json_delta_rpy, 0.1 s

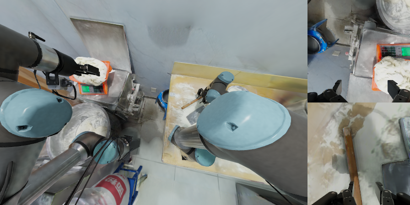R 400 -393 54, -1 0 -100, -93 -38 1, 45. L 363 338 412, 46 0 -89, -1 100 0, 87. Camera 70 14 754, 39 1 -92, 2 -100 0

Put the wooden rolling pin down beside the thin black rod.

{"right": {"position": {"x": 0.6, "y": 1.6, "z": 0.4}, "rotation": {"roll": 0.0, "pitch": 0.0, "yaw": 0.6}}}
